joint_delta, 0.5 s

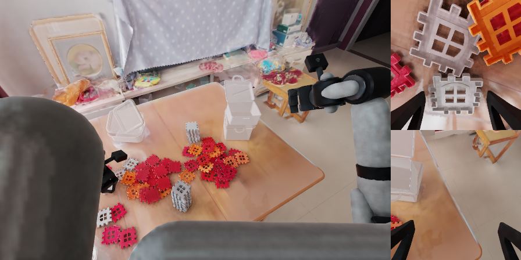R joints -3 23 10 -139 35 89 19, 546 -271 318, 73 -13 -68, 2 -98 21, 89. L joints -23 57 -44 -83 17 49 -35, 409 400 15, -1 0 -100, -61 -79 1, 67. Torso joints 700. Base. Camera 63 61 681, 69 1 -72, 2 -100 0

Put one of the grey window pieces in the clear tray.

L503498502502497496504480 B500500500
